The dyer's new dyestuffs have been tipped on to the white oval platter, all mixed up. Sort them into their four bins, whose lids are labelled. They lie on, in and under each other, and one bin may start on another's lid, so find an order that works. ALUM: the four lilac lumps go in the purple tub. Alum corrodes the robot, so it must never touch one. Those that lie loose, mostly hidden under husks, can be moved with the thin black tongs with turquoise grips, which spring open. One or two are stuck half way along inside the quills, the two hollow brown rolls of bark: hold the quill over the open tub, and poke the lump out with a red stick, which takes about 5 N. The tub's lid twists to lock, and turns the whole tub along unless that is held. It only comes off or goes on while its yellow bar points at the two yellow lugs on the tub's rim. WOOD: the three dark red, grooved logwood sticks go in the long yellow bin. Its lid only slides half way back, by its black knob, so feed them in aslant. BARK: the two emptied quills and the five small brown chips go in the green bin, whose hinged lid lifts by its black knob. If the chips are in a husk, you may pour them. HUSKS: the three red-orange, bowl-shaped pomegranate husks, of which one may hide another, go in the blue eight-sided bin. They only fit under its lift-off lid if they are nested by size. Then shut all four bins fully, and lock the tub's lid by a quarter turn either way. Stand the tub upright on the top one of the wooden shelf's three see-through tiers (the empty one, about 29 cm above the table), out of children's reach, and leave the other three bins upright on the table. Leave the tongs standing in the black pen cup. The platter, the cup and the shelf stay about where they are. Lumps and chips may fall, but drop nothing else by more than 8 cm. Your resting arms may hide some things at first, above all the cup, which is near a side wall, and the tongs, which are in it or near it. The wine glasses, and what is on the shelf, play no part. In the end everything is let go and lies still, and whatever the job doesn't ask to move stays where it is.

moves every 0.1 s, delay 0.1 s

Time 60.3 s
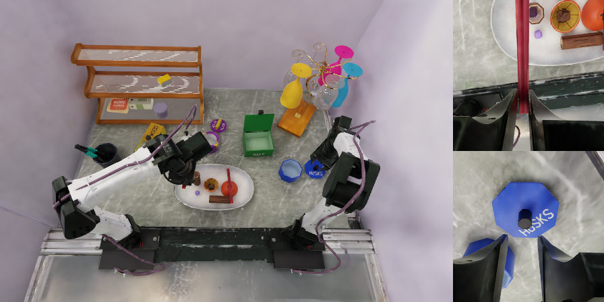C560 R605733368521597514566497425033 L476690336507595529598500479011

L447433490500517494491
L441441496506518494491
L439447502511519495490
L436472513508516503490
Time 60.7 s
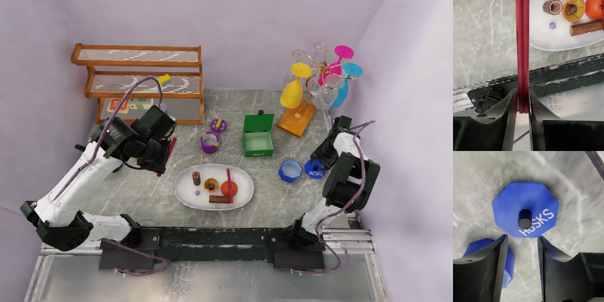C560 R605733368521597514566497425033 L461672337516593534596494472011

L436492523504514510490
L444528537492511514490
L452553548483510514490
L460574548475509512490
